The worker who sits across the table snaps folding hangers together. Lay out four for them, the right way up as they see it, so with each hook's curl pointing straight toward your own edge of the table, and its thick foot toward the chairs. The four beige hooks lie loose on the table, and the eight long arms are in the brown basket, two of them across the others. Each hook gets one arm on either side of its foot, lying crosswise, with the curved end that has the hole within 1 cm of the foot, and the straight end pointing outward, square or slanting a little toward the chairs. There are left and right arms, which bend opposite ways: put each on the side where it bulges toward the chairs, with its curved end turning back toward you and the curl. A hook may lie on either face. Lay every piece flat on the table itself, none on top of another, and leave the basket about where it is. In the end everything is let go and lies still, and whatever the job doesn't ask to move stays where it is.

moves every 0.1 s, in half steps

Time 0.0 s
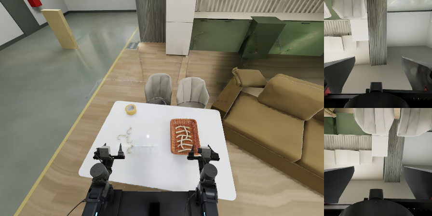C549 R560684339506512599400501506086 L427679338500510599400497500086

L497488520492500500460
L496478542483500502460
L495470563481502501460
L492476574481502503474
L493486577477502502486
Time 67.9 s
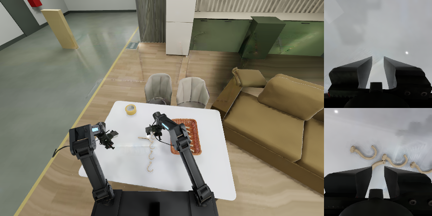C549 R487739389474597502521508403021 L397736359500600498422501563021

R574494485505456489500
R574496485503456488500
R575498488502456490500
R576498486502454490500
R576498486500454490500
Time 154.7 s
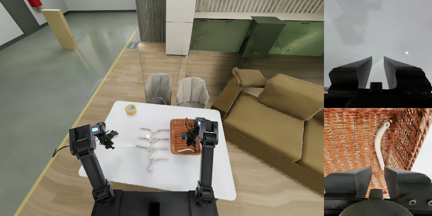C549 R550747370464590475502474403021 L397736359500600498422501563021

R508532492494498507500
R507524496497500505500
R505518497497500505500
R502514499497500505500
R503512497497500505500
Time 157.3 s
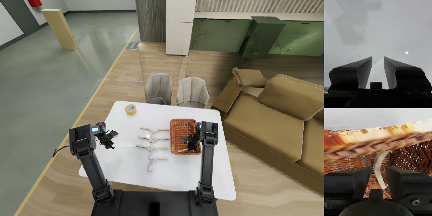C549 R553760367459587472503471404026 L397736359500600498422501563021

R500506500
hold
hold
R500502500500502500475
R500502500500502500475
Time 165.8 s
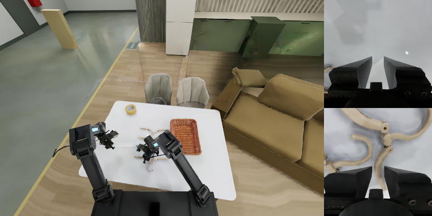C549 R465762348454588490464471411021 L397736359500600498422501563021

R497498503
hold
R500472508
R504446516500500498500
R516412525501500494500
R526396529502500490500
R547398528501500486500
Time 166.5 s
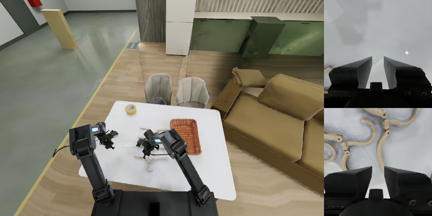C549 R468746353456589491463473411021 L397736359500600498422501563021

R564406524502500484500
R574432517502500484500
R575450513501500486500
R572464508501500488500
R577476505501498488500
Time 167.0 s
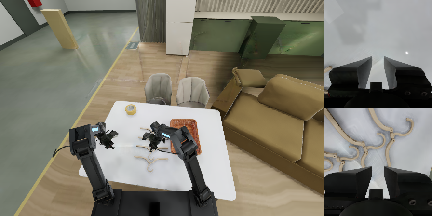C549 R483732357464593492460477411021 L397736359500600498422501563021

R580484503500498490500
R580488501500498490500
R580492501502498490500
R580494501503498488500
R580498501503498488500
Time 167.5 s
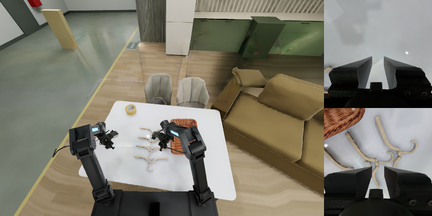C549 R501730358470595493459480411021 L397736359500600498422501563021

R580498501502498490500
R582496500502498490500
R580496501502500490500
R581496500500498490500
R581498500500498490500
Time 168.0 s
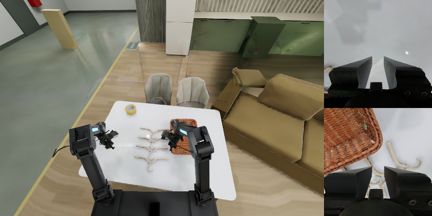C549 R520730359475597494458484411021 L397736359500600498422501563021

R581498498500498490500
R581496500500498490500
R581496498500498490500
R579496497500498490500
R579496497500498490500
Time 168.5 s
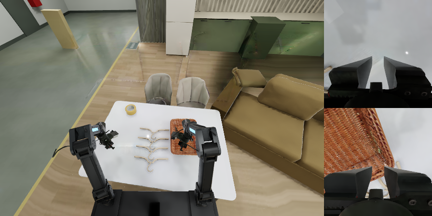C549 R538730360482598496457488411021 L397736359500600498422501563021

R579496497500498490500
R579498497500498490500
R580498495500496490500
R580496495500496490500
R580496495500498490500
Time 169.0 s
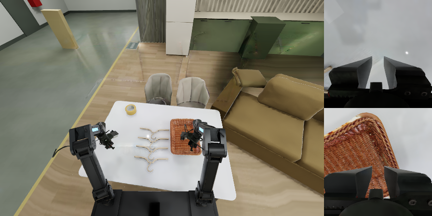C549 R557730360488599497457492410021 L397736359500600498422501563021

R577496497499498489500
R577498499500498490500
R570500499500498492500
R550500498500498494500
R539502500500498494500
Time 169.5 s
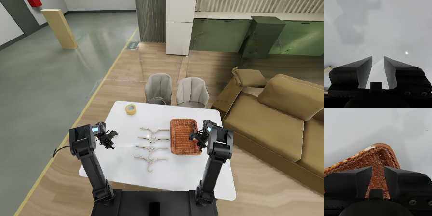C549 R572730360494600498457496410021 L397736359500600498422501563021

R535506500
R535508499
R529504499499498496500
R523502500
R520502501
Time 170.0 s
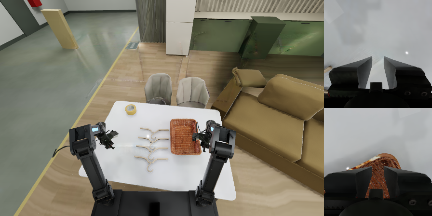C549 R578731360496600498457497410021 L397736359500600498422501563021

R519502499499500496500
R517502498
R517502498
R515502498
R511500499
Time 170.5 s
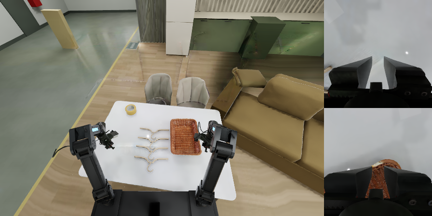C549 R582732360497600499457498410021 L397736359500600498422501563021

R504500499
hold
hold
hold
hold
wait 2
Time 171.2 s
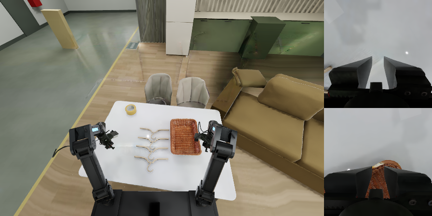C549 R582732360498600498457498410021 L397736359500600498422501563021

hold
hold
hold
hold
hold
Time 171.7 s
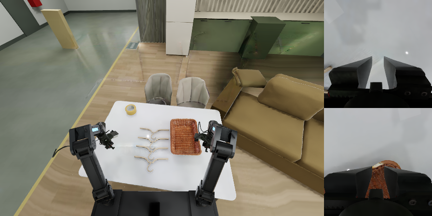C549 R582732360498600498457497410021 L397736359500600498422501563021

hold
hold
hold
hold
hold
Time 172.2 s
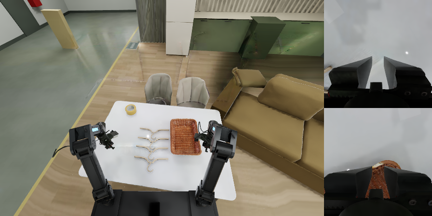C549 R582732360498600498457497410021 L397736359500600498422501563021

hold
hold
hold
hold
hold
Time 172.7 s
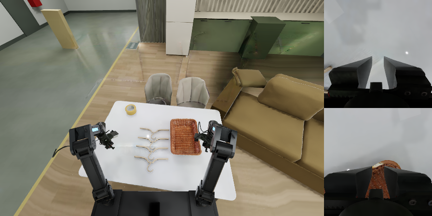C549 R582732360498600498457497410021 L397736359500600498422501563021

done
